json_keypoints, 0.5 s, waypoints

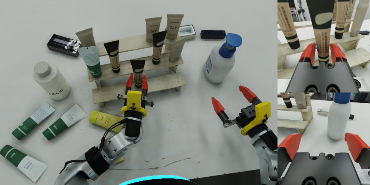R 293 -261 89, 95 27 -18, 27 -96 -1, 87. L 373 -14 99, 98 -22 -2, -22 -98 -1, 28. Camera 83 20 639, 41 -5 -91, -12 -99 0
{"right": {"points": [179.1, -293.3, 109.8, 278.2, -209.8, 89.0, 307.1, -312.4, 88.1]}, "left": {"points": [255.5, 12.5, 101.8, 367.2, -37.6, 99.0, 377.8, 9.7, 99.4]}}

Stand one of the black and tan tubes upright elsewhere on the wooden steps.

{"right": {"points": [179.0, -293.4, 109.5, 278.2, -209.9, 88.8, 307.1, -312.5, 87.8]}, "left": {"points": [255.9, 12.4, 91.1, 368.6, -32.5, 88.7, 376.9, 3.6, 88.9]}}
